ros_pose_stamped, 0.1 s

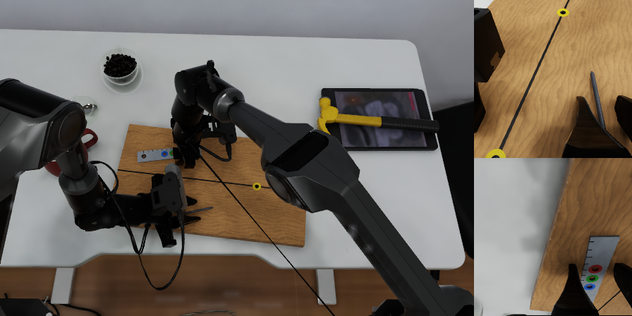R 383 79 36, -4 26 -96, -99 -13 1, 46. L 246 49 33, 17 -72 -67, -97 -23 0, 31. Camera -10 -8 844, 42 -4 -91, -1 -100 4
right_pose: {position: {x: 0.3828, y: 0.0791, z: 0.0363}, orientation: {x: -0.744, y: 0.655, z: 0.104, w: 0.087}}
right_gripper: {position: 0.0456}
left_pose: {position: {x: 0.2458, y: 0.0490, z: 0.0333}, orientation: {x: 0.715, y: -0.569, z: 0.318, w: 0.252}}
left_gripper: {position: 0.0309}

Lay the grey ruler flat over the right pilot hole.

right_pose: {position: {x: 0.3836, y: 0.0787, z: 0.0353}, orientation: {x: -0.744, y: 0.655, z: 0.103, w: 0.087}}
right_gripper: {position: 0.0006}
left_pose: {position: {x: 0.2455, y: 0.0487, z: 0.0334}, orientation: {x: 0.715, y: -0.569, z: 0.319, w: 0.254}}
left_gripper: {position: 0.0000}
